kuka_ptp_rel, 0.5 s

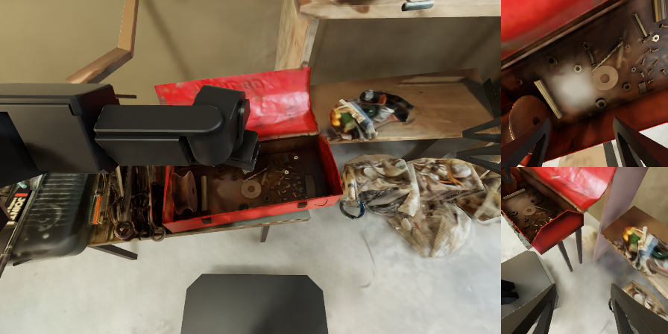R joints 6 61 -11 -94 -69 57 50, 459 -369 1041, 44 63 -64, 83 -56 0, 56. L joints 60 -23 -90 112 60 76 -89, 460 68 954, 1 0 -100, -23 -97 0, 66. Torso joints 20. Base. Camera 217 24 1367, 50 0 -87, 1 -100 0

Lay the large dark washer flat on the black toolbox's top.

R: GRIP(55.6)
L: PTP_REL {A1 -8.82, A2 8.04, A3 0.49, A4 -11.93, A5 4.24, A6 5.20, A7 11.67}
L: GRIP(66.2)
SET_base({forward 0.0, left -0.1, turn_left 0.05})
